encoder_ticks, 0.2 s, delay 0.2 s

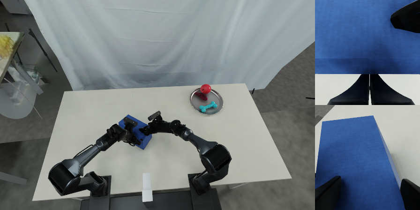R joints 6 90 -50 76 27 -64, 286 22 171, 32 72 -61, 64 -64 -42, 72. L joints -44 76 -53 3 54 -9, 227 106 156, 28 -16 -95, -51 -86 -1, 0. Camera -149 -11 1054, 56 -4 -83, -3 -100 3
2113,3077,1484,2912,2355,1325,72,1551,2916,1446,2079,2661,1941,0

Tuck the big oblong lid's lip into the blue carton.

2112,3076,1483,2912,2356,1325,72,1546,2897,1456,2081,2664,1935,0
